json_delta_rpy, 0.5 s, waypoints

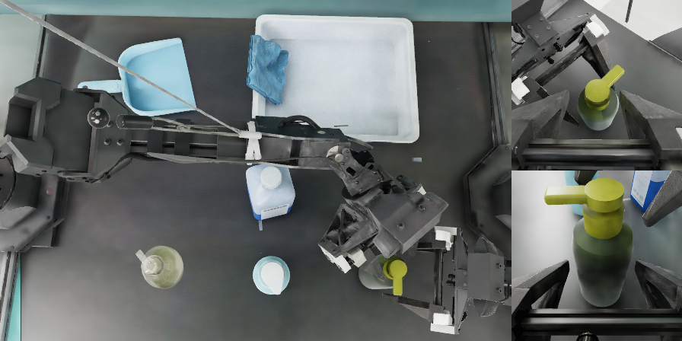R -123 -200 75, 10 91 -41, 99 -11 0, 65. L -113 -184 151, -60 -51 -62, -64 77 -1, 50. Camera -160 5 803, 26 1 -97, 2 -100 -1

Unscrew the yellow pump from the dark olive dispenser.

{"right": {"position": {"x": 0.2, "y": 6.1, "z": -4.8}, "rotation": {"roll": -0.3, "pitch": 0.1, "yaw": 0.1}}, "left": {"position": {"x": -10.6, "y": -6.1, "z": -15.6}, "rotation": {"roll": 0.9, "pitch": 0.1, "yaw": -0.4}, "grip": 0.76}}
